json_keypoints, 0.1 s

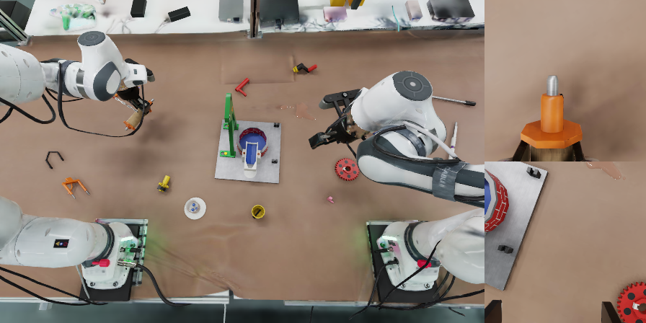R 296 -223 211, 10 16 -98, 26 -96 -13, 84. L 505 453 96, 0 3 -100, -54 -84 -2, 36. Camera -10 28 930, 33 2 -94, 0 -100 -3
{"right": {"points": [284.0, -241.9, 328.6, 282.3, -173.3, 217.3, 309.8, -272.6, 204.2]}, "left": {"points": [505.6, 449.4, 216.3, 490.1, 429.2, 95.7, 520.2, 476.4, 97.0]}}

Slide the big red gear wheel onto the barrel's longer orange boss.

{"right": {"points": [290.3, -280.0, 316.4, 285.1, -216.5, 201.9, 313.2, -317.1, 193.0]}, "left": {"points": [500.6, 450.4, 224.1, 495.6, 443.1, 104.0, 506.5, 460.1, 104.2]}}
